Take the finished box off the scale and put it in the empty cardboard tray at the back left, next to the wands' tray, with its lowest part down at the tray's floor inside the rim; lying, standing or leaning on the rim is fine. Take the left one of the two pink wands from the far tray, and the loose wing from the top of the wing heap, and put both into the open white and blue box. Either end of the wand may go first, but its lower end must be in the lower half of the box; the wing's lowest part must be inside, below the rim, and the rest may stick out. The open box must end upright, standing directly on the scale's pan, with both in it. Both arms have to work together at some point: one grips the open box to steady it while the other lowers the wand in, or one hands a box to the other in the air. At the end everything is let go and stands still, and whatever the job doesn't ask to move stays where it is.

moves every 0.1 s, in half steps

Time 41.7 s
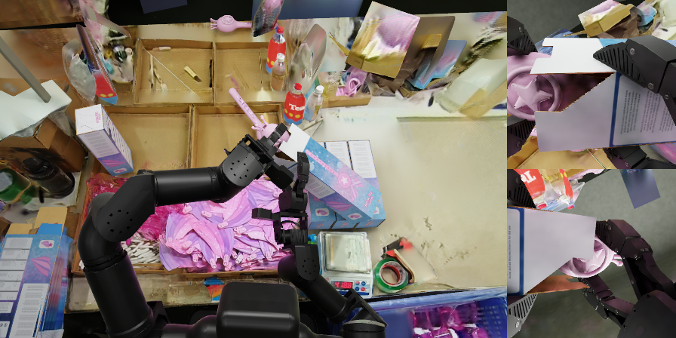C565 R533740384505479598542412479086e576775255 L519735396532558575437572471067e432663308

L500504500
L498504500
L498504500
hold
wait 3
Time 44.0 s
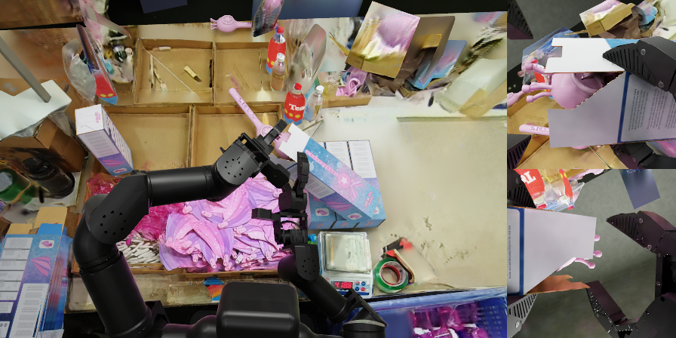C565 R533740384505479598542412479086e576775255 L516733396532559574437572470108e428663307

L456462504e452496484
L466470503e463500489
L484482499
L498490496
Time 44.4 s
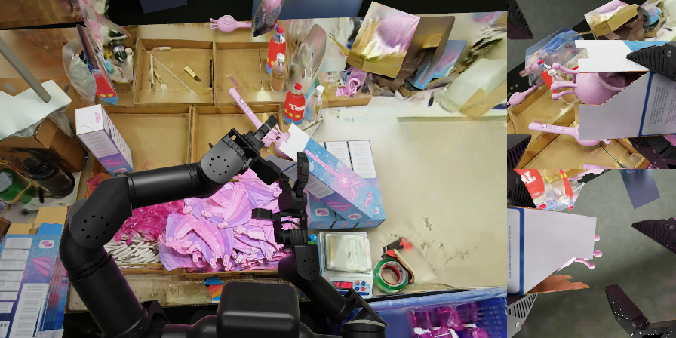C565 R533740384505479598542412479086e577775255 L510728396531559575437572470108e422662305

L498494500
hold
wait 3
R505492493501494506490 L494498499500498498500
R513482487501488510490 L486500497
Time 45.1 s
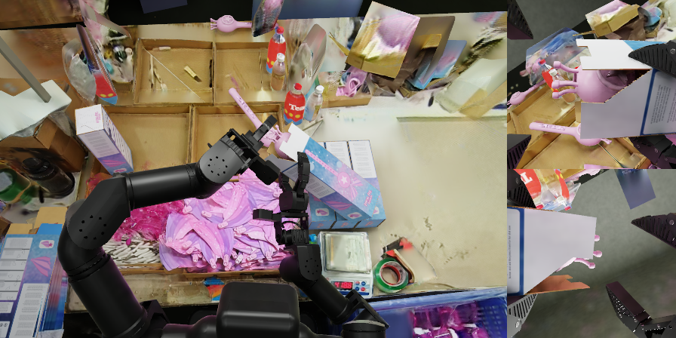C565 R533739383502479598545413480086e580775253 L509728396532559575438572470108e420662304

R535458471498472520490 L469502495497494492500
R550438457497458530490 L453504492497490486500
R569416445499452536490 L443506489495488484500
R573416443498448538490 L441508487495488484500
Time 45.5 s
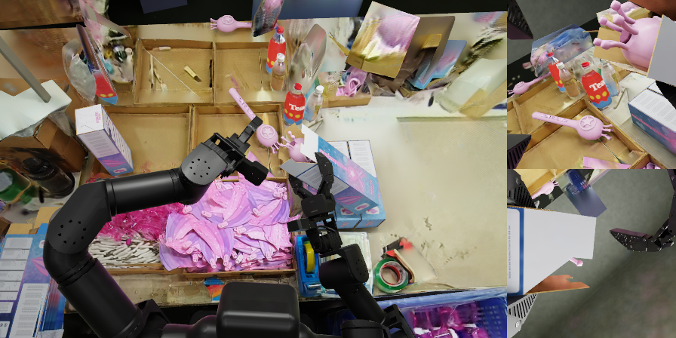C565 R541726374474479594569427503086e597768242 L500729394532558575448577463108e411664301

R579414442497450536490 L441506487494488482500
R581418444497450536490 L438510486494488482500
R579428440493450537490 L439508488494488482500
R579440438489450535490 L441508487495488484500
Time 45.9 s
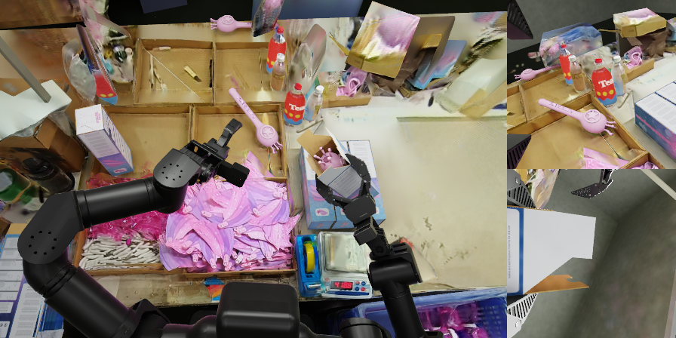C565 R554709361445471578579450537086e607760230 L487730391533557576461581456108e399669296

R569458423485448534490 L439506488495488484500
R564474414481448530490 L439508488494488482500
R560488406477448528490 L439508488494486482500
R559492402474448526490 L440508485494488482500
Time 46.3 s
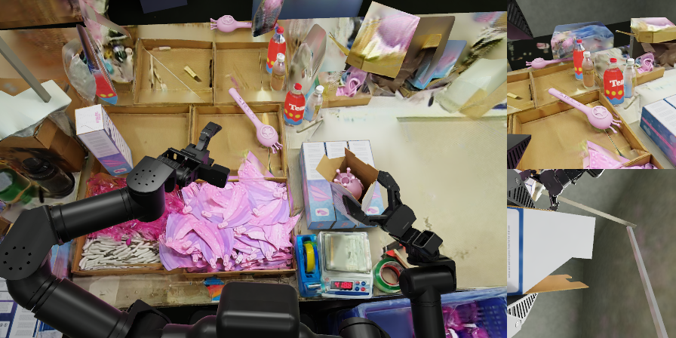C565 R565703341424465555564476573086e611755222 L474732388533556576476583450108e387676289

R555500402474450524490 L441506487494488482500e446548463
R553500405476450524490 L439508488494488482500
R541522422482464520490 L441508487494488482500
R530540439487476513490e499482464 L441510487495488484500
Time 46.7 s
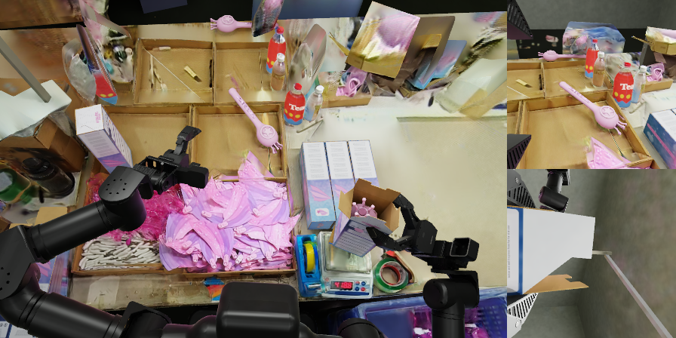C565 R573705322415459534539495592086e612749214 L461733386533554577492583445108e377686281

R516552460493488509490e491492471 L441508487495488484500
R508556481 L442508485494488482500
R503546490 L447506487495488484500
R504534498 L451506488495490486500
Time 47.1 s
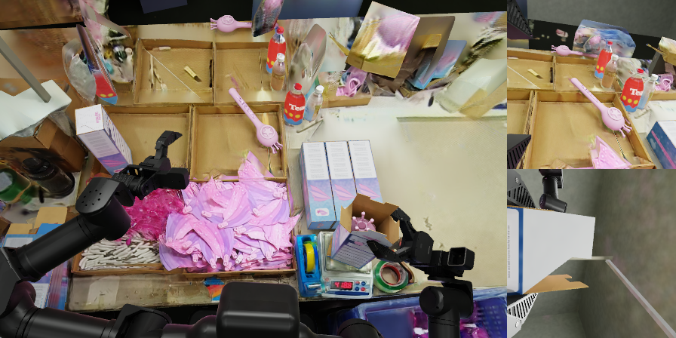C565 R575715318415459533537497593086e610750211 L450734383533554578506581442108e371696272

R502520498 L467502495497494490500
R502512498 L482502498499496494500
R502506498 L492500499
hold
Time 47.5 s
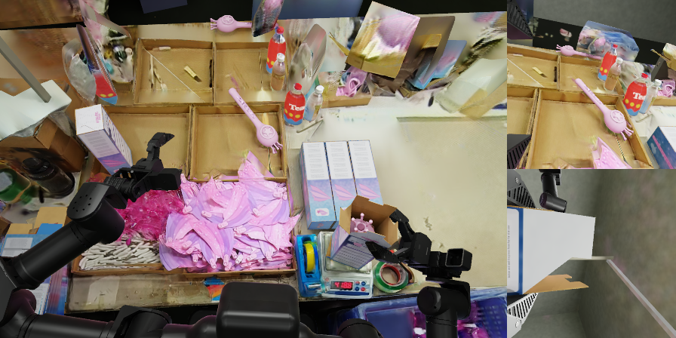C565 R575717318415459533537497593086e610750211 L446734383533553578510580441108e369700269

hold
hold
hold
hold
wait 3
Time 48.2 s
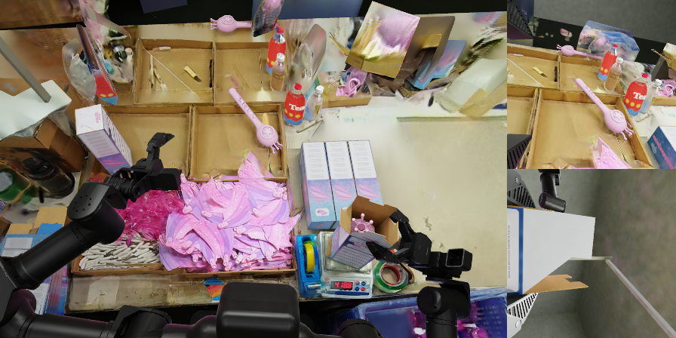C565 R575717318415458533537497593086e610750211 L446735383533553578510580441108e369700269

R500502500498498500523
R500502500498498500523
R500500500500500500519
R500498500500500500509
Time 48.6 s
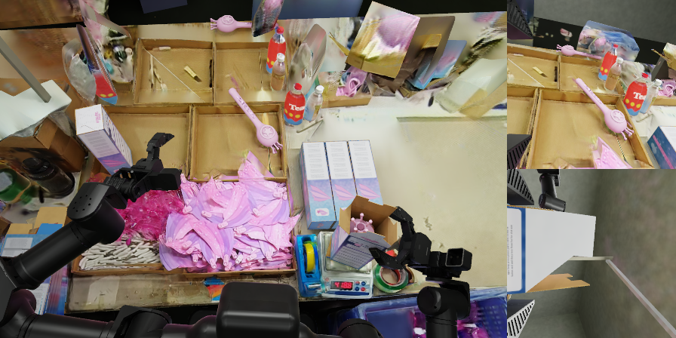C565 R575717318415458532536498593107e610750211 L446735383533553578510580441108e369700269

hold
hold
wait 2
R508500497
R518502494
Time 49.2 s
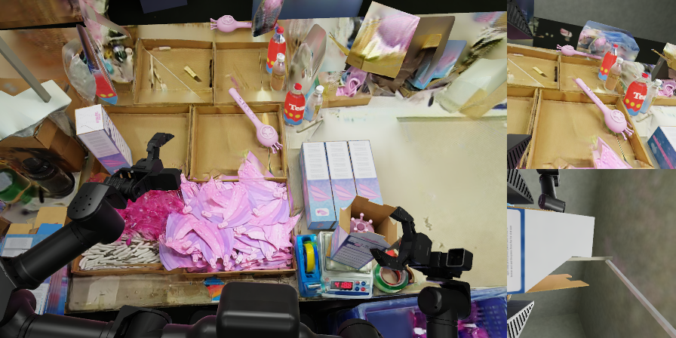C565 R576717317415458532536498593108e610750210 L446735383533553578510580441108e369700269

R548512481
R576518473
R592522471
R592522469
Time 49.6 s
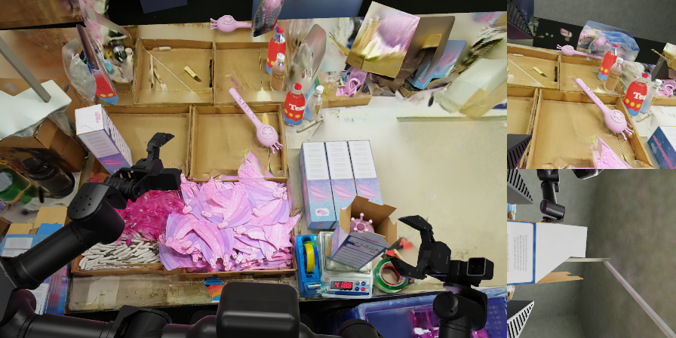C565 R591720311415458531535498594108e611748209 L446735383533553578510580441108e369700269

R566516480
R539508490
R516504497
R506502499
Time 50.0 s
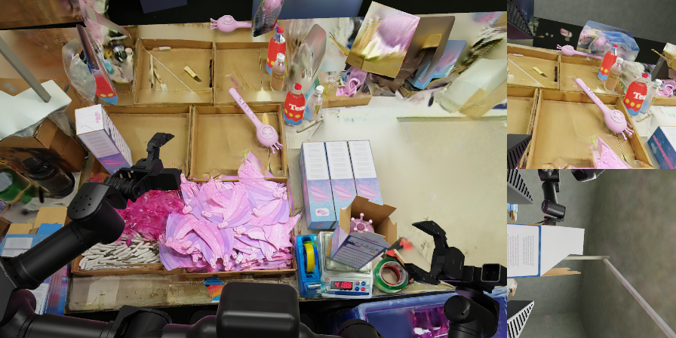C565 R598722309415458532536499593108e612747210 L446735383533553578510580441108e369700269

hold
hold
hold
hold
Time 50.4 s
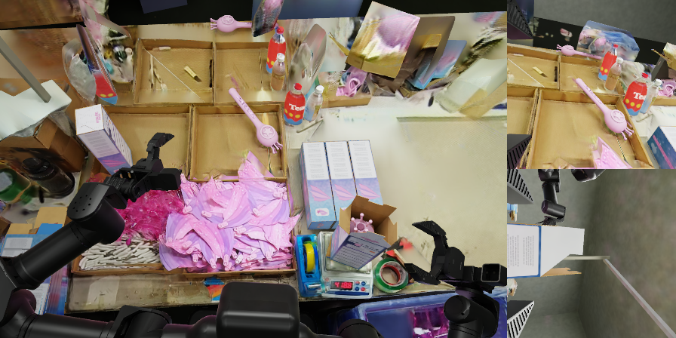C565 R598722309415458532536499593108e612747210 L446735383533553578510580441108e369700269

hold
hold
hold
hold
